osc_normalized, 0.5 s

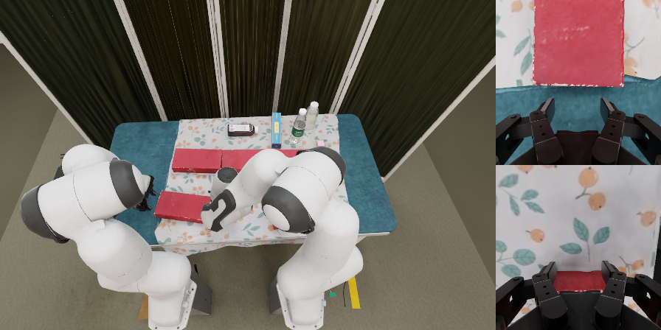R 303 89 43, 2 20 -98, -99 12 1, 60. L 343 381 55, 0 -22 -97, -99 12 -3, 59. Camera -142 -38 1136, 53 -1 -85, -1 -100 0

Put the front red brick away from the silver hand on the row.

[0.016, 0.164, -0.032, 0.000, 0.000, 0.000, -0.41, -0.017, -0.164, -0.033, -0.002, 0.004, 0.002, -0.39]
